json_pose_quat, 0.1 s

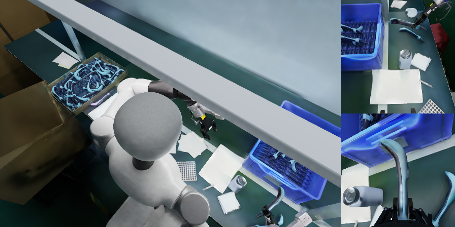R 248 -510 150, 69 16 -71, -21 -89 -40, 19. L 354 -111 302, 3 -62 -79, -100 2 -5, 49. Camera -134 -224 1165, 44 34 -83, 61 -80 0
{"right": {"position": [0.248, -0.510, 0.150], "rotation": [0.154, -0.907, 0.175, -0.352], "gripper": 0.019}, "left": {"position": [0.354, -0.111, 0.302], "rotation": [0.215, 0.654, -0.683, 0.245], "gripper": 0.049}}

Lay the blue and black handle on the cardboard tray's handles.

{"right": {"position": [0.249, -0.511, 0.151], "rotation": [0.155, -0.906, 0.176, -0.353], "gripper": 0.000}, "left": {"gripper": 0.050}}
